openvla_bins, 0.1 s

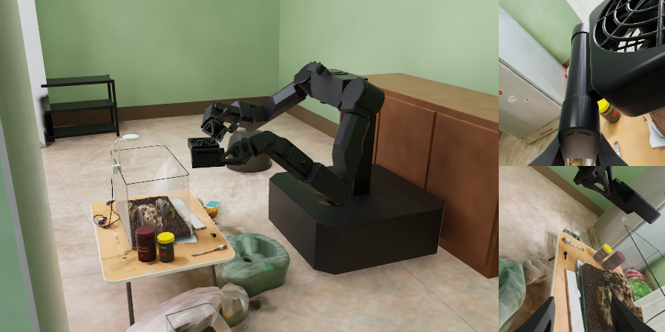R -134 -119 1936, 17 50 -85, -75 -50 -44, 42. L -87 -19 1574, -84 38 -38, -26 34 91, 21. Camera 800, 0 -94 -34

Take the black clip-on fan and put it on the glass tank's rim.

128 128 128 128 128 128 106 119 132 123 128 114 122 1
